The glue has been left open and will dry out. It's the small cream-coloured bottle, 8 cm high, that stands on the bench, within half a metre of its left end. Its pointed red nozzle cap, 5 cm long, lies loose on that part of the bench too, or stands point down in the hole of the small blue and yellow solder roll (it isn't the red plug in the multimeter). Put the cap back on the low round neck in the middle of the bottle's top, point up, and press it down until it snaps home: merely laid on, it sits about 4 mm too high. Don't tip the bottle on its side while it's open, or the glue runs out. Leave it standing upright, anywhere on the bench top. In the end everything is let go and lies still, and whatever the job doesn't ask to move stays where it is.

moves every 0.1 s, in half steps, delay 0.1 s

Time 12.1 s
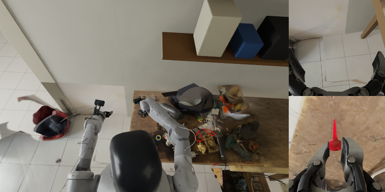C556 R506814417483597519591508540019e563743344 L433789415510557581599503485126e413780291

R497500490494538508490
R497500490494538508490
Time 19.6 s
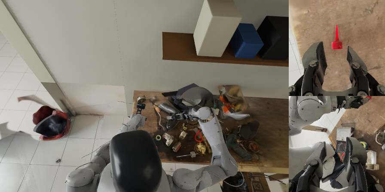C556 R550760383415551513549570551031e620743301 L506820413512584552598500478038e449768319

L505518503e495492510
Re504484501 L505510503e493492511
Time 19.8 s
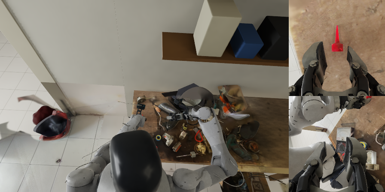C556 R550760383415551513549570551031e621743301 L507822413513585551597498478038e449767320

Re506482500 L497506505
L498504501500502500462
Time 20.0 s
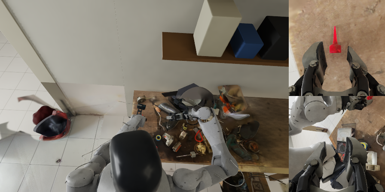C556 R550760383415551513550570551031e621742301 L506822414513585552597499477038e448767320

L500500500500502500462
L502500499500502500475
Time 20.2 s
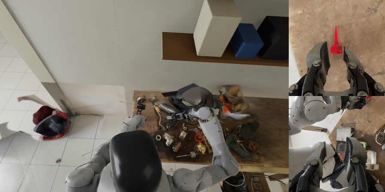C556 R550760383415551513550570551031e621742301 L506823414513585552597499478020e448767320

L504500499500502500481
L502500499500502500481
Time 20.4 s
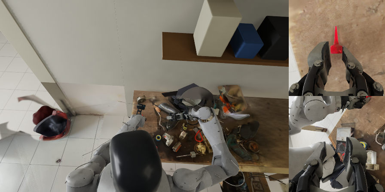C556 R550760383415551513549570551031e621742301 L506823414513585552597499477020e448767320

L502500499500502500481
R494502500 L503470497503506495490
